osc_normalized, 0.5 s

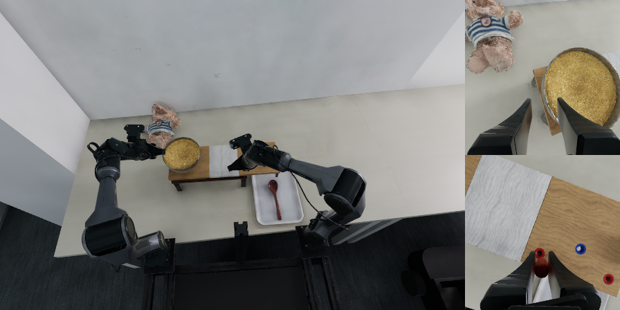R 263 -65 187, 37 10 -93, 30 -95 1, 14. L 319 272 248, 49 -32 -81, -27 -94 21, 29. Camera -185 5 1000, 52 -2 -86, -9 -100 -3

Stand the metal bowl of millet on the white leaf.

[-0.001, 0.006, -0.051, 0.003, -0.003, -0.002, 1.00, 0.136, -0.089, -0.187, -0.002, -0.011, -0.008, 0.41]
